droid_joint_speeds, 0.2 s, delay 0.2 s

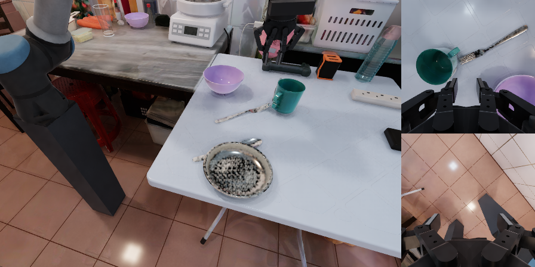R joints -204 -117 114 -86 -90 19, 324 -247 302, 0 -1 -100, -68 -74 1, 85. L joints -172 -54 65 -105 -91 86, 726 479 180, 7 0 -100, -98 -21 -7, 30. Camera 677 -130 439, -18 67 -72, 96 28 2

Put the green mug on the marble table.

[0.00, 0.00, 0.00, 0.00, 0.00, 0.00, 0.00, 0.01, 0.09, -0.13, 0.05, 0.01, 0.01, 0.65]
